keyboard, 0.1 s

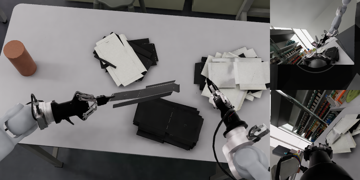R 249 975 410, -32 20 93, 56 83 2, 25. L -71 947 345, 95 5 29, 21 58 -79, 1. Camera 1117, 0 93 36, 100 0 0

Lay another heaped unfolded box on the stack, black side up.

R> d8 f5 k1 e4 j1 L> d3 f2 w1 i3 j2 x1
